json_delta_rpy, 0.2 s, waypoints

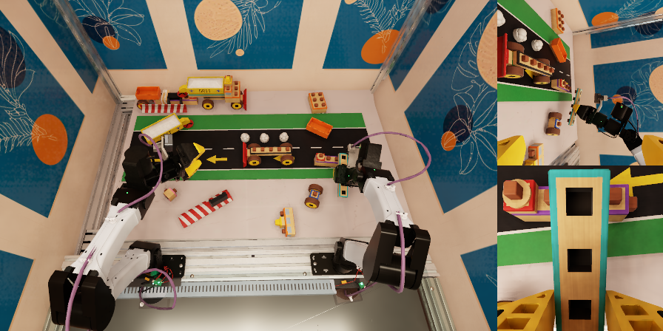R 285 -343 85, 52 3 -86, -8 -99 -8, 31. L 270 144 244, 56 -81 -19, -5 -27 96, 77. Camera -166 -1 943, 50 -1 -87, -1 -100 0

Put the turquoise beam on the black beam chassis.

{"right": {"position": {"x": 30.5, "y": 18.0, "z": 34.5}, "rotation": {"roll": 4.9, "pitch": -10.8, "yaw": -2.5}, "grip": 0.00}, "left": {"position": {"x": -0.2, "y": 1.8, "z": -1.8}, "rotation": {"roll": 0.3, "pitch": 0.5, "yaw": 0.2}, "grip": 0.84}}
